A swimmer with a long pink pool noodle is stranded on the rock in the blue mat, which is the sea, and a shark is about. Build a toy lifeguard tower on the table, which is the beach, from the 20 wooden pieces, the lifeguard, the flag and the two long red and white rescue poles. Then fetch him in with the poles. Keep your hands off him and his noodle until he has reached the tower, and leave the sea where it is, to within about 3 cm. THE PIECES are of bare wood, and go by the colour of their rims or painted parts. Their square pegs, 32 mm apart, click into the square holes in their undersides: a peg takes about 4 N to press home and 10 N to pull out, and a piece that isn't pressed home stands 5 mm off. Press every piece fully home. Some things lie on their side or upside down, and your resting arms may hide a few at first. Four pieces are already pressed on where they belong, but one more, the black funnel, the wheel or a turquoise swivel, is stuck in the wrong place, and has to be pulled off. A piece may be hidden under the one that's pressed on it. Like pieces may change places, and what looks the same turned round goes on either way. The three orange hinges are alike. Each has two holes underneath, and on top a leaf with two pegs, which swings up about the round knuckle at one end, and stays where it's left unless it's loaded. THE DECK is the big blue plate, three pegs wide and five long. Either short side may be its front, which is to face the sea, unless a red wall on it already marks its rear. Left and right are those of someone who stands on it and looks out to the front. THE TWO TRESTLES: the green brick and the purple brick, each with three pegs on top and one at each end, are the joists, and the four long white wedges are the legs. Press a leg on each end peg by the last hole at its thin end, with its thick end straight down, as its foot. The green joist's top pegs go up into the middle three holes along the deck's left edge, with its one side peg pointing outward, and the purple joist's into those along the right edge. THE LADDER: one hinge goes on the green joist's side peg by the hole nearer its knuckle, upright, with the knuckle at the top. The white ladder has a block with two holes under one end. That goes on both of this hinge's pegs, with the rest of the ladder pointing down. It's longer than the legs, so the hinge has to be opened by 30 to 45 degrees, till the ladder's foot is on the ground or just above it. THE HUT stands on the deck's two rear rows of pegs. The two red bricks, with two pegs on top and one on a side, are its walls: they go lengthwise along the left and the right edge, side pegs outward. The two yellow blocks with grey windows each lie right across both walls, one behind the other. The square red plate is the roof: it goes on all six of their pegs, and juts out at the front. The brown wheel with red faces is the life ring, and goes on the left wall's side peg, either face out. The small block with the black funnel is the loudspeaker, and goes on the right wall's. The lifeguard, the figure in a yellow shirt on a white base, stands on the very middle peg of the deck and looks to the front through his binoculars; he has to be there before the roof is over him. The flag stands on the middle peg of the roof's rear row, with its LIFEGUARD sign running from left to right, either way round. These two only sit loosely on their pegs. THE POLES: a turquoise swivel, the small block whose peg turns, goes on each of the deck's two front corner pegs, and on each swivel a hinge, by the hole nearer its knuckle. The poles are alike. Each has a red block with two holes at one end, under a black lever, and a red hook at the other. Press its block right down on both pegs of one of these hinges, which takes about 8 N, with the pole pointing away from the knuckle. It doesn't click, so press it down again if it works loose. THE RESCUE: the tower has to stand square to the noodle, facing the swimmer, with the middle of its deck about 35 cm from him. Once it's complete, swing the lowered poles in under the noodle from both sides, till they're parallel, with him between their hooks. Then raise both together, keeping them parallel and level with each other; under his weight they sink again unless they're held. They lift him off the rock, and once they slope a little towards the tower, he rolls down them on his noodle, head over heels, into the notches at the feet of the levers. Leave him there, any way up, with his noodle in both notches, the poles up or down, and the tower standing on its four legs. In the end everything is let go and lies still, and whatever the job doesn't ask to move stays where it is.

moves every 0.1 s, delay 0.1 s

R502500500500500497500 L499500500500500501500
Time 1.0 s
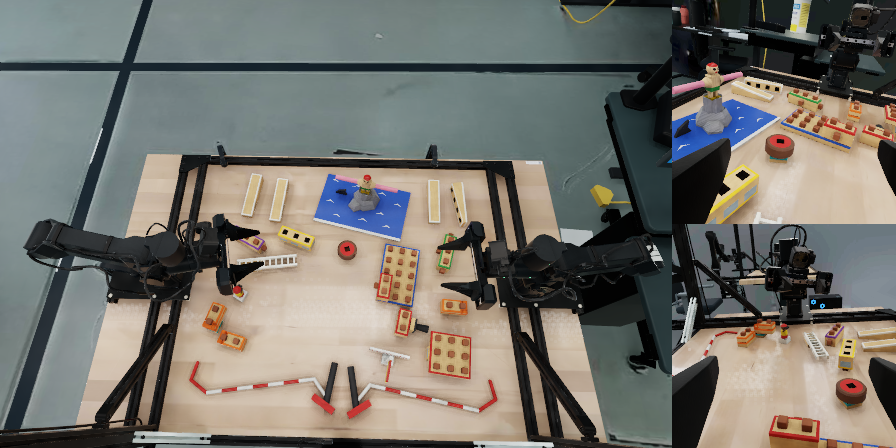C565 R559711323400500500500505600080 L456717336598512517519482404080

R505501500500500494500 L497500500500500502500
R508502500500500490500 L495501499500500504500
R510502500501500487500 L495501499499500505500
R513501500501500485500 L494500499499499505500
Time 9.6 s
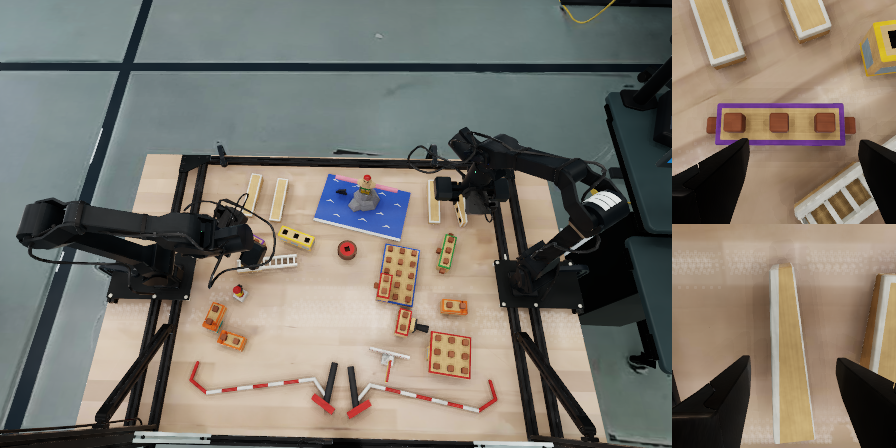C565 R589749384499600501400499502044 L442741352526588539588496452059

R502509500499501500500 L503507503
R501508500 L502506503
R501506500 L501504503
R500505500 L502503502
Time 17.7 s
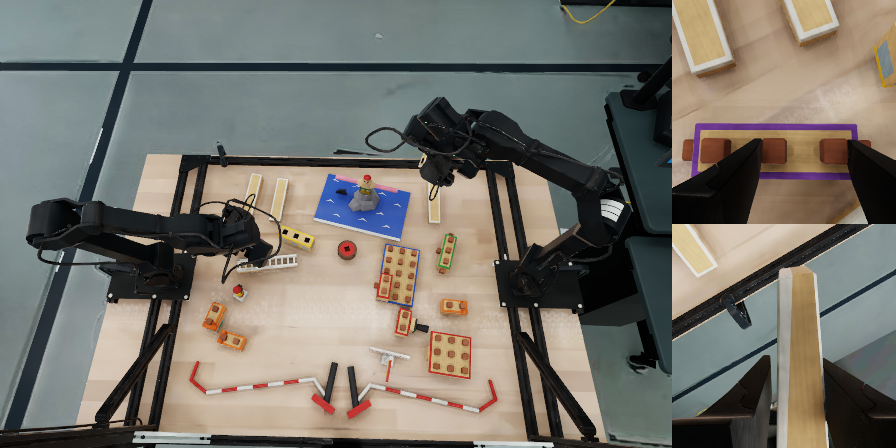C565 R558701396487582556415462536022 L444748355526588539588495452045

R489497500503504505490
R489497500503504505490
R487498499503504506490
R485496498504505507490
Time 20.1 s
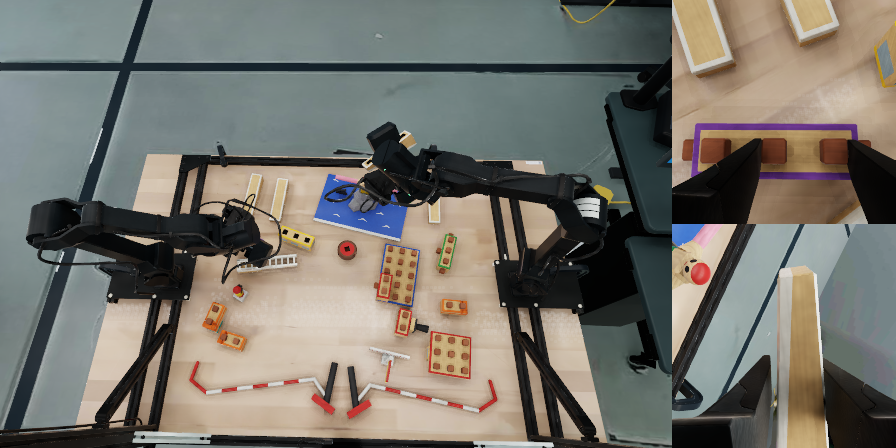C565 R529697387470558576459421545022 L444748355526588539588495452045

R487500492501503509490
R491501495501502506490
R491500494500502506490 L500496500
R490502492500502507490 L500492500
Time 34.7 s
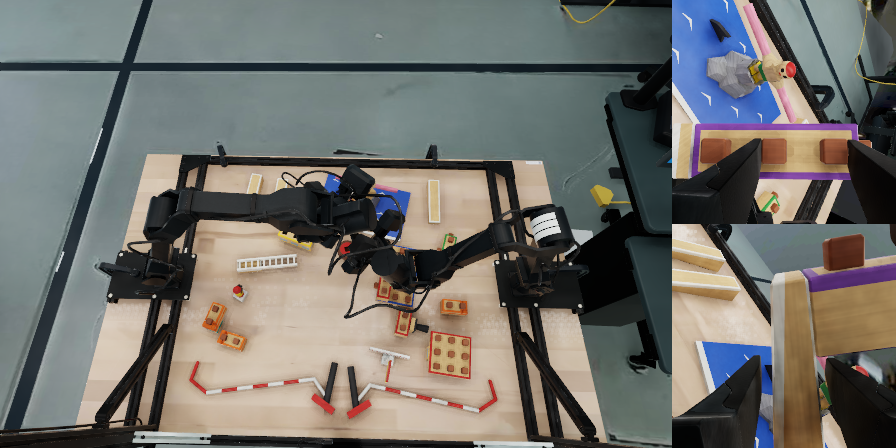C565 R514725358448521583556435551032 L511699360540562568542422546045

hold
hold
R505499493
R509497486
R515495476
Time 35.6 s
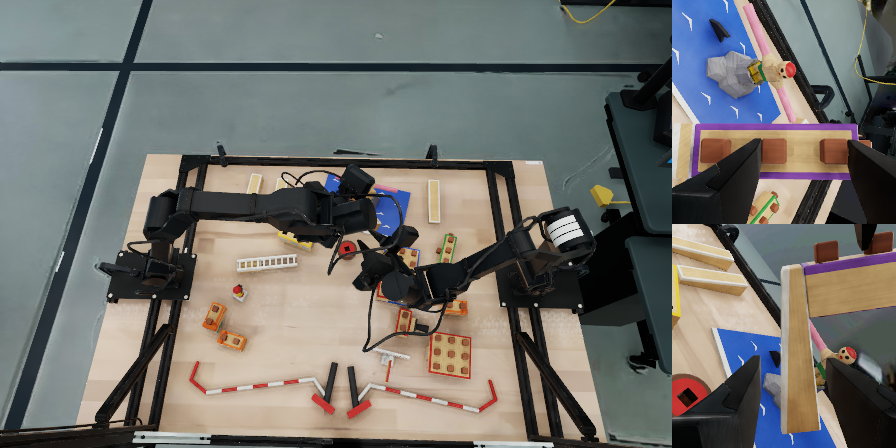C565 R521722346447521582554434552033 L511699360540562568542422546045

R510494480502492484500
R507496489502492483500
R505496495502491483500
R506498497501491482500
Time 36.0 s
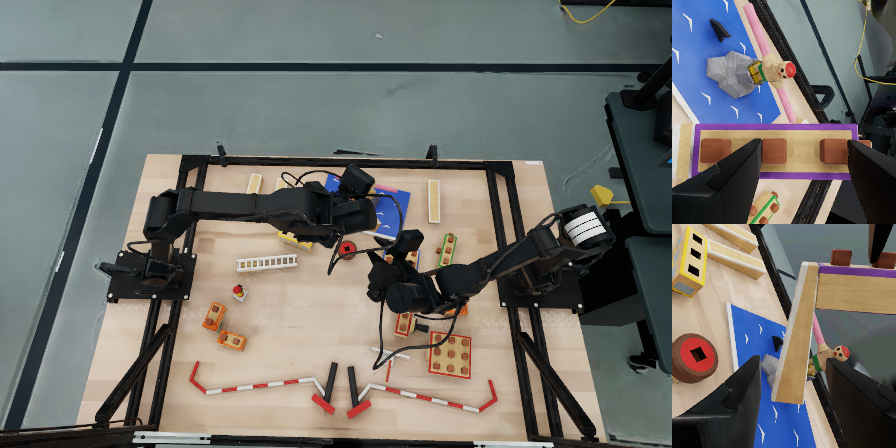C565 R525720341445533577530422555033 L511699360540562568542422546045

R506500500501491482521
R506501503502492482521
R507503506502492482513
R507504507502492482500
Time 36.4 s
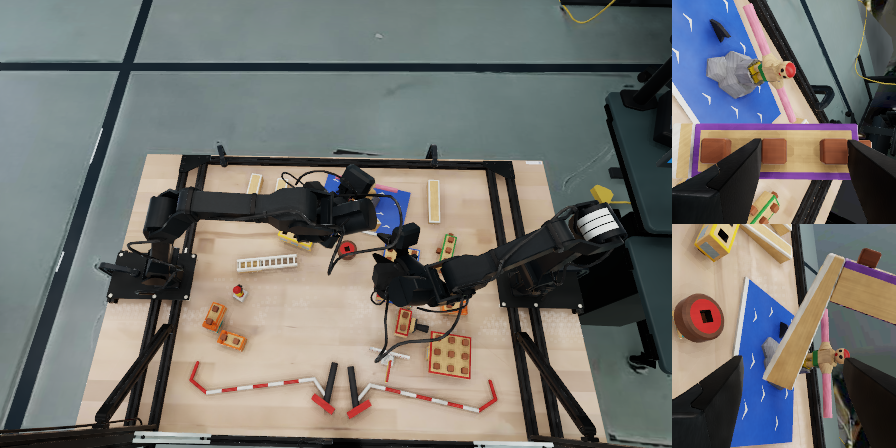C565 R528720341446544572506417555053 L511699360540562568542422546045

R508506508502492482500
R509506509502493482500
R509506511501493482500
R510507511501493482500
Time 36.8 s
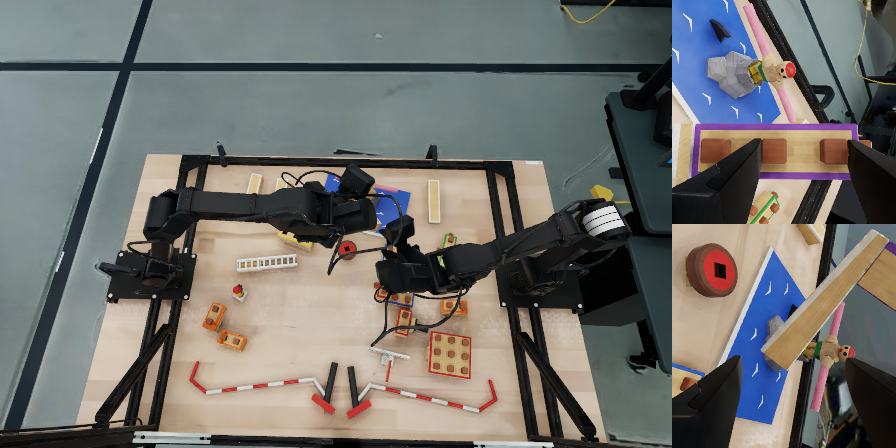C565 R531722345451555568480417553053 L511699360540562568542422546045

R511507511500492482500
R512507511500492482500
R512507511499492482500
R513507511499492483500
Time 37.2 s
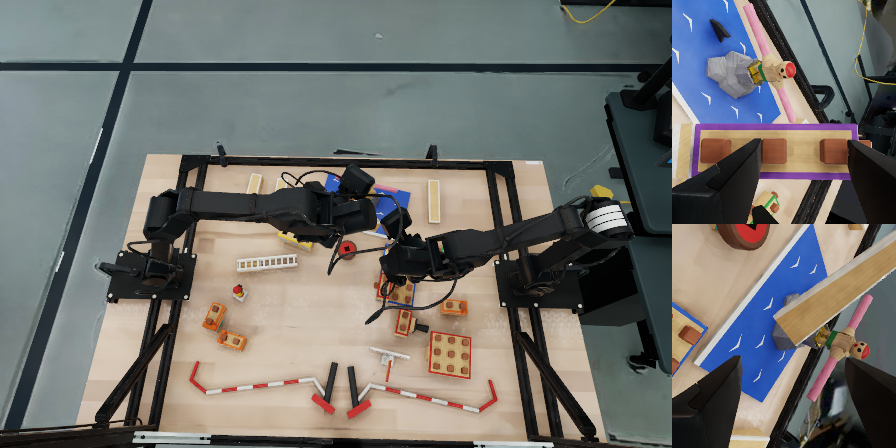C565 R536725350460567563455426549053 L511699360540562568542422546045

R514508511498491483500
R515508511497491483500
R516506511496490483500
R517506510495490483500
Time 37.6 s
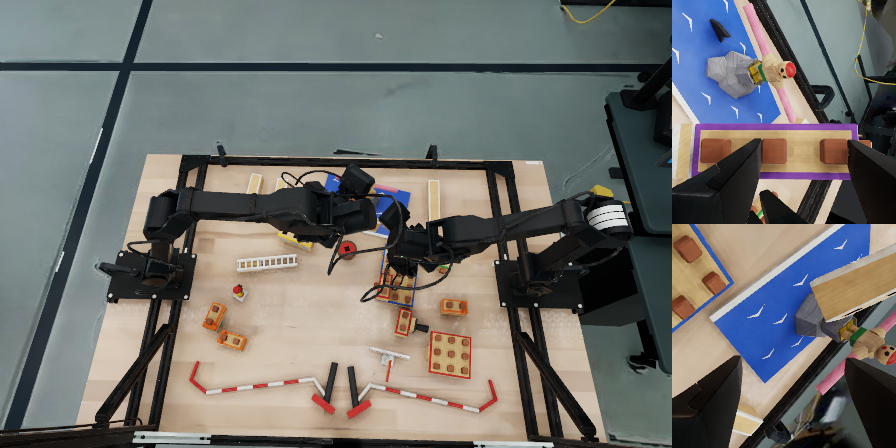C565 R542728354470577556433441545053 L511699360540562568542422546045

R517506510495490484500
R517506509494490484500
R518505508493489485500
R519505508492489486500
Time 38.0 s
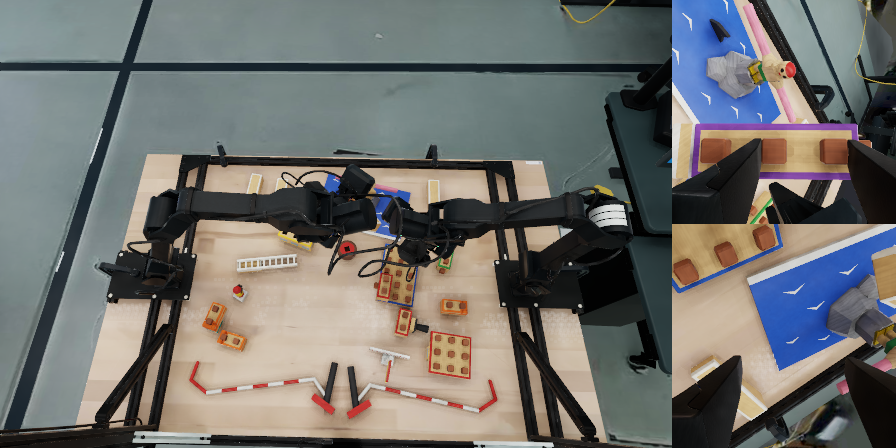C565 R549730358482587546416462539053 L511699360540562568542422546045

R520505508491489487500
R520504508490489487500
R520503509489489489500
R521503509488488489500
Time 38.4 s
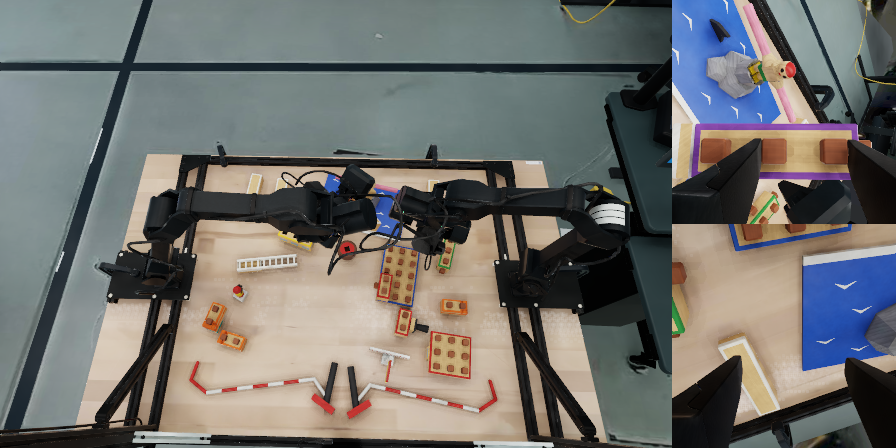C565 R557732362493594532406483529053 L511699360540562568542422546045

R521503512487488491500
R521503515487488493500
R518507522488489496500
R516511525490491498500
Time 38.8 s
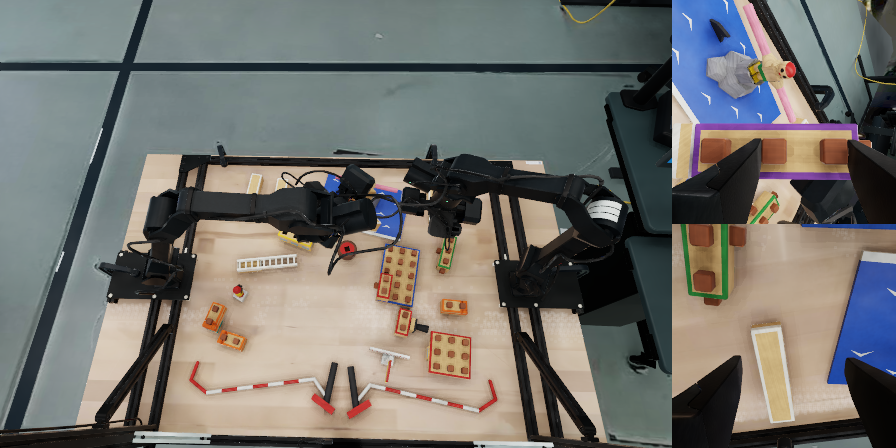C565 R565733368500599514401498515053 L511699360540562568542422546045

R513511523492493500500
R509508517494495500500
R505510510497497500500
R502512506
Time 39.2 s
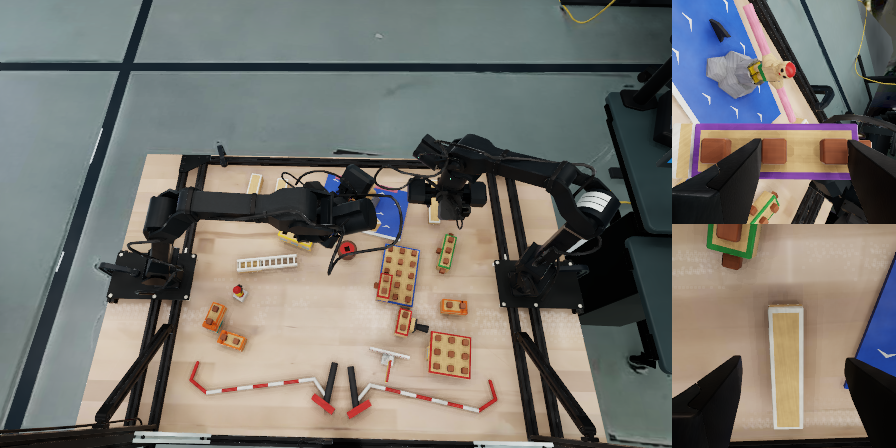C565 R570738376501600503400501506053 L511699360540562568542422546045

R502513503499499500500
R502510503
R501508502499499501500
R501507501
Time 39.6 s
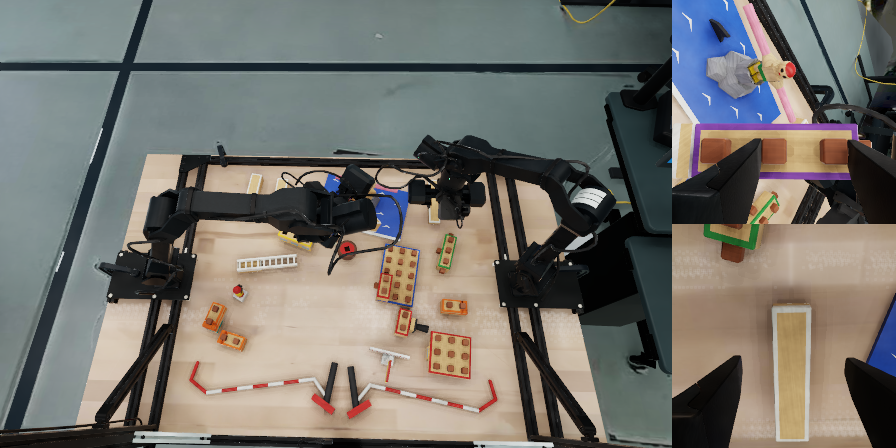C565 R571742377501600503400500506053 L511699360540562568542422546045

R501506501
R501505502499499500500
R500505502
R500505502
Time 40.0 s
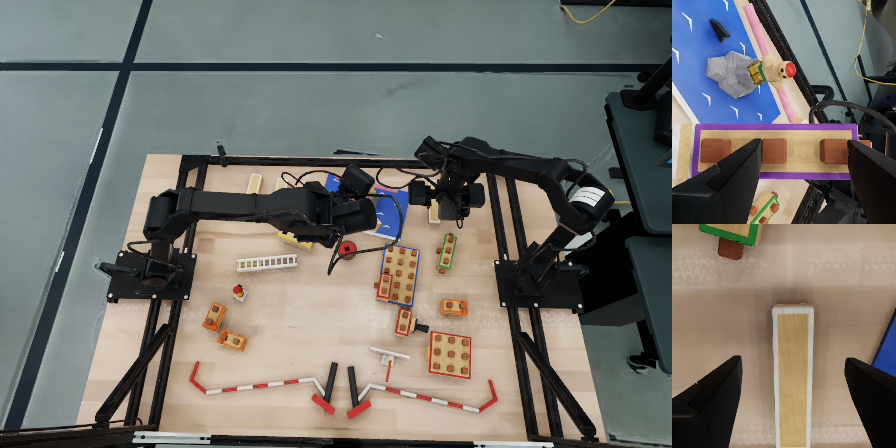C565 R571744378500600501400500505053 L511699360540562568542422546045

R500504501
R500502500
hold
hold
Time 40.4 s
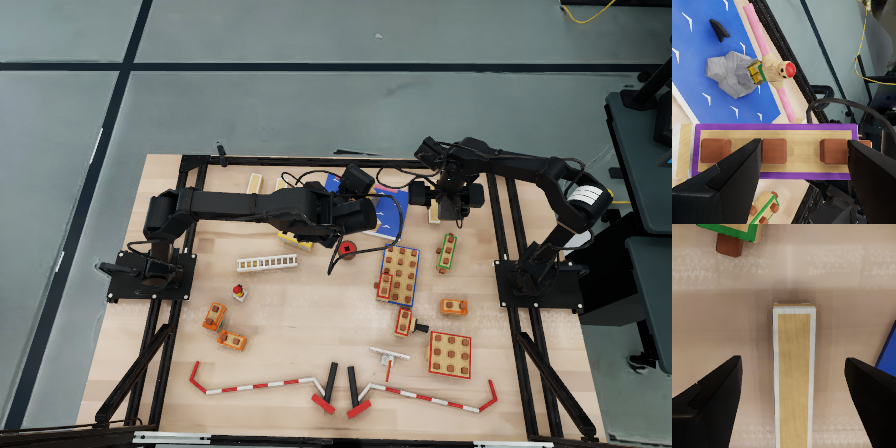C565 R571745378500600501400500505053 L511699360540562568542422546045

hold
R500508500
R500516501
R501520500
R500518500
R500514500
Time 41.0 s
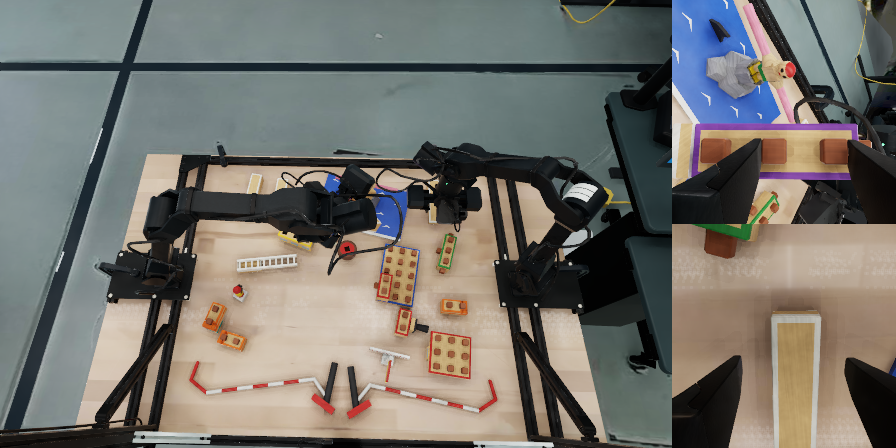C565 R571751378500600501400500505053 L511699360540562568542422546045

R500511500
R500510500
R500509500
R500507500
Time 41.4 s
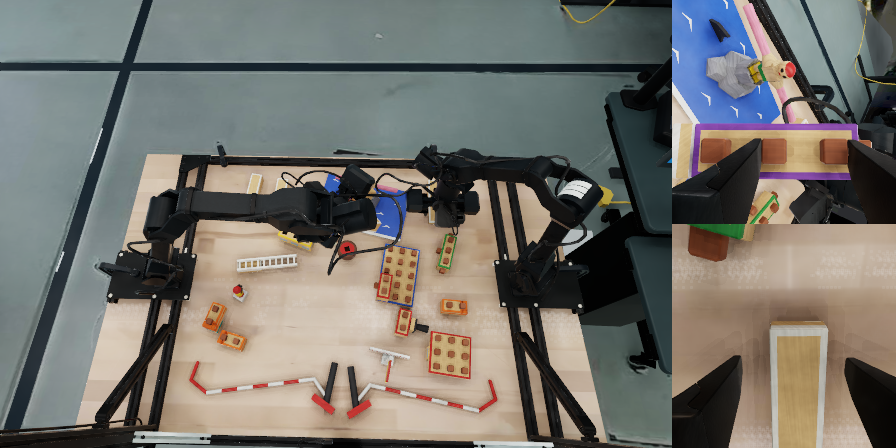C565 R571756378500600501400500505053 L511699360540562568542422546045

R500504500
R500503500
R500504500
R500505500
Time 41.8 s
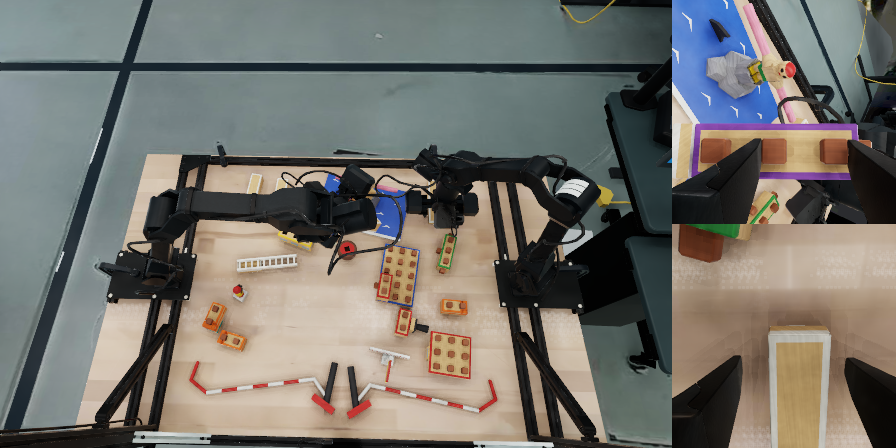C565 R571757378500600501400500505053 L511699360540562568542422546045

R500505500
R500504500
R500502500500499500460
R500500500500499500460
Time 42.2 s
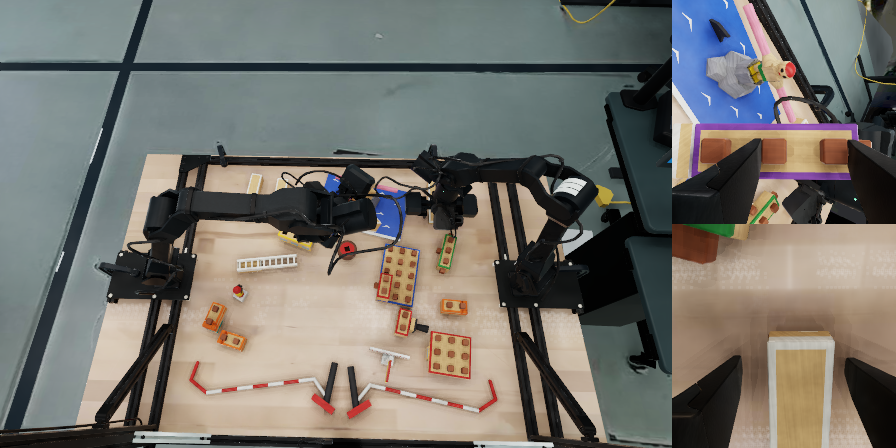C565 R571759378500600501400500505041 L511699360540562568542422546045

R500500501500500500460
R500500500500500500470
R500500500500500500470
R500500500500500500470
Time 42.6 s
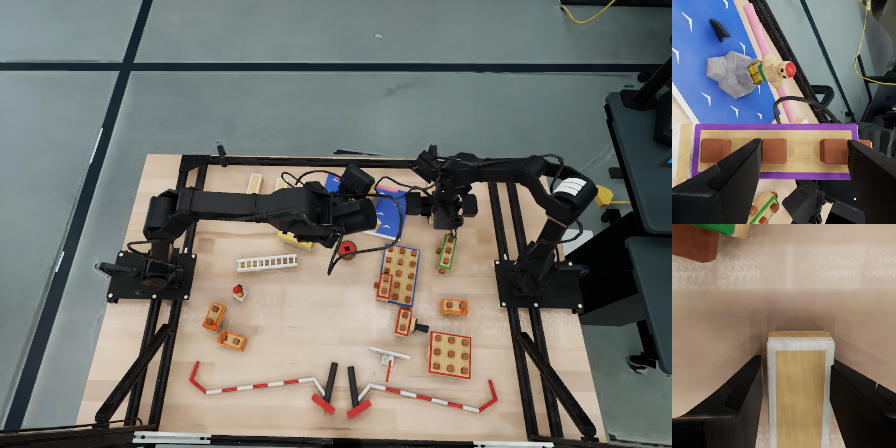C565 R571759378500600501400500504031 L511699360540562568542422546045

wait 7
R500494500 L501501499500501500490
R500488500 L502501499500502500490
R500485500 L502502500500502501490
R500485499499501500490 L501502499500503502490
R499485499500502500490 L501501499
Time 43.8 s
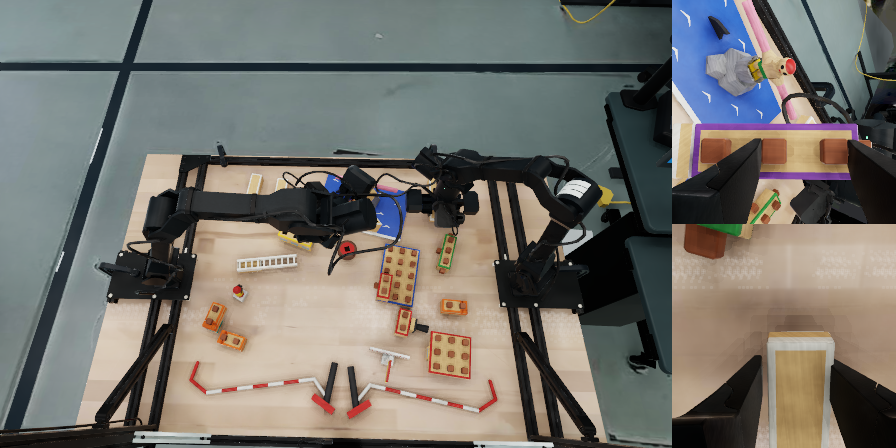C565 R571755378500600501400500504031 L511700359541562567543422545045

R499484499500503501490 L501501499500502501490
R499484499500503501490 L502501500500502501490
R499486500500503501490 L502501500500502501490
R499488496500509501490 L502502499500504502490
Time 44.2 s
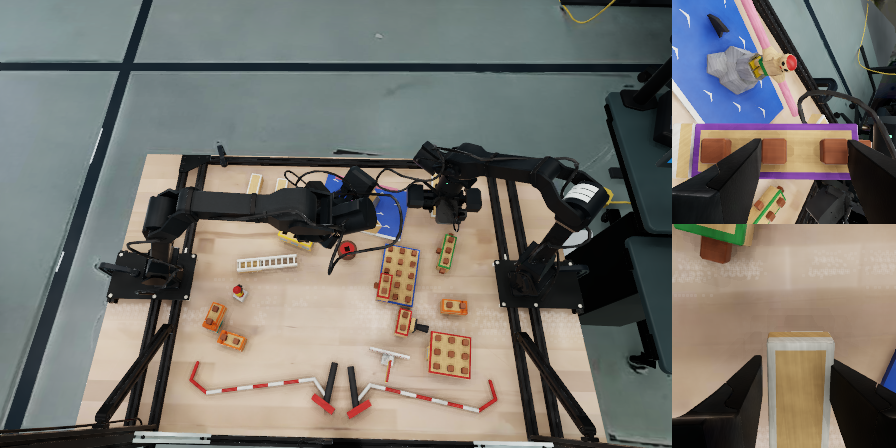C565 R571749378499600501400499508031 L512700359542563566546423544045

R498488492499514501490 L503503498500505503490
R499491494499512501490 L503503499500504502490
R499493494499513501490 L504503499501504502490
R499494491499517501490 L504505498501506503490
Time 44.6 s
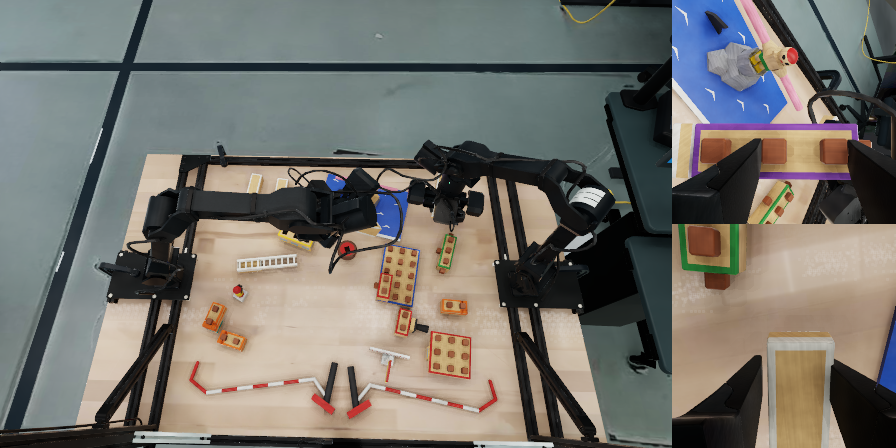C565 R571745375498600500403498525031 L513701359544564563550424542045

R498494489499520502490 L505505497501508504490
R499496489498520502490 L505506497500509505490
R499497489498519502490 L506504498501508504490
R499497489498519501490 L506504498501508504490
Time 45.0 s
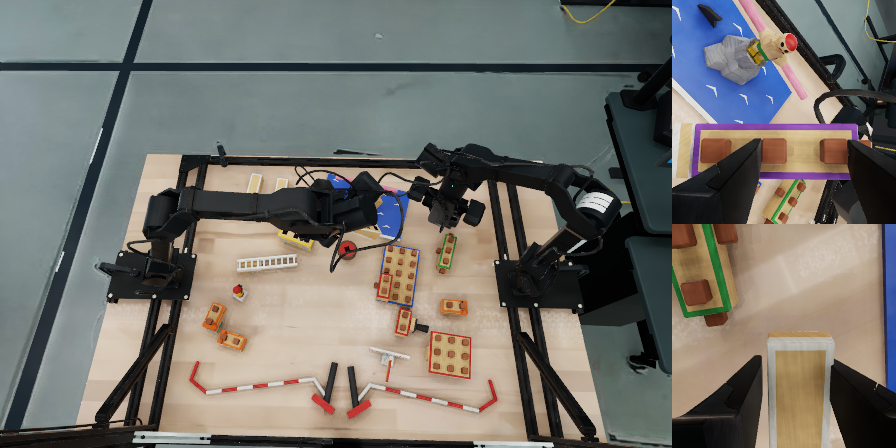C565 R571743371496600499412497548031 L515703358547566559558426536045

R498497490498520502490 L506504498501508503490
R498497490499520502490 L505505497501509503490
R498497490499520502490 L505504497501509503490
R497497490500520502490 L505504497502509504490
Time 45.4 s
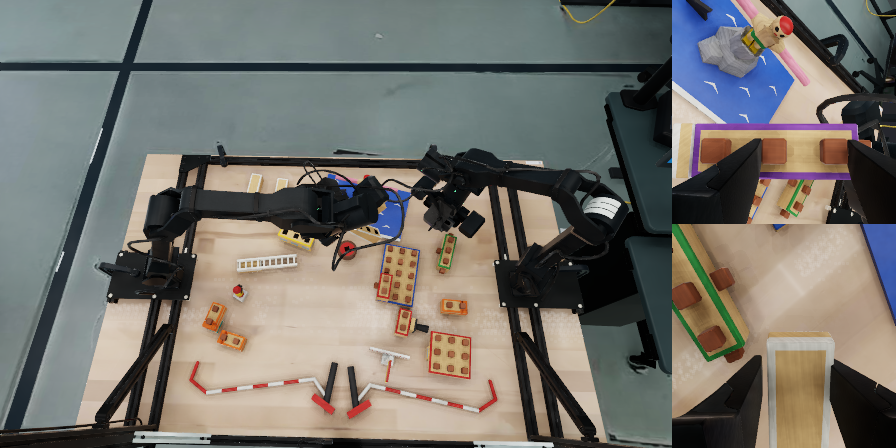C565 R571742367494600498429497570031 L517705357551567554565429528045

R496495490501519503490 L506504498502508503490
R495494490502519504490 L506504497502508503490
R493492490502519505490 L505504498501508503490
R493492491503519506490 L505503497501509503490
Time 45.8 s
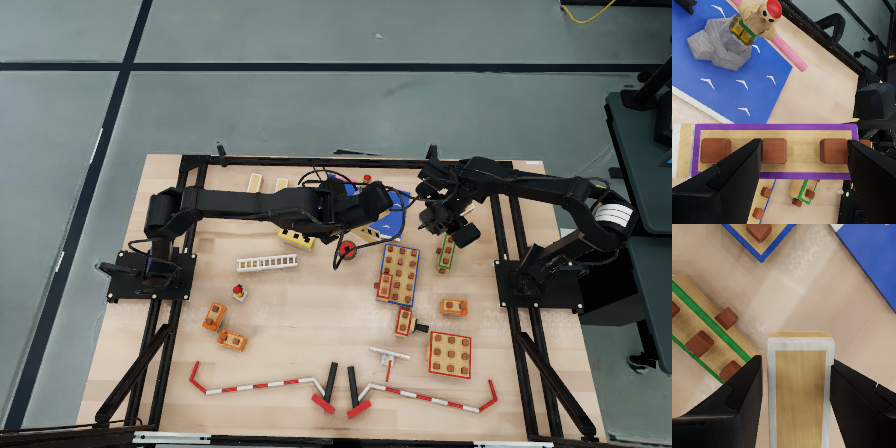C565 R569740362490599502450493586031 L519706356554568549570431519045

R495494495502511504490 L503502498501506502490
R496494495502509504490 L503502499501505501490
R493491495504510506490 L503503499502505501490
R493492494503511506490 L503503497501505502490
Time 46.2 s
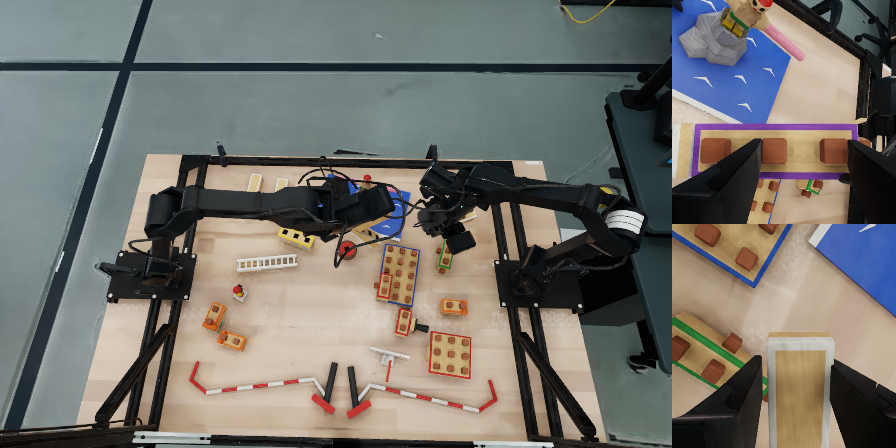C565 R566737359483598509469486594031 L521707355557569545573433511045

R494491495503510507490 L503501498501505502490
R493489494503509508490 L504501498501506501490
R492489494504510508490 L504502498502506501490
R492488494503509508490 L503502498502506502490
